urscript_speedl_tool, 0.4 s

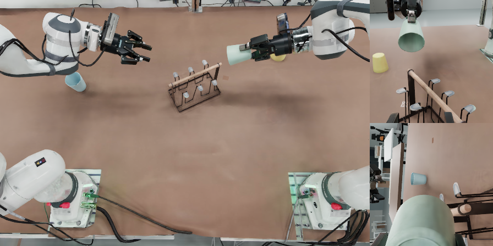R 206 769 543, -93 37 2, 37 92 9, 64. L -163 756 537, 92 37 -10, -10 -3 -100, 45. Camera 1040, -3 95 32, 100 3 0

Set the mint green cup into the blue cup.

speedl(in_tool([-0.026, -0.091, 0.091, 0.48, 0.05, -0.02]), a=5) # right
rq_move(182) # right
speedl(in_tool([0.077, -0.003, 0.129, -0.01, 0.40, 0.04]), a=5) # left
rq_move(119) # left
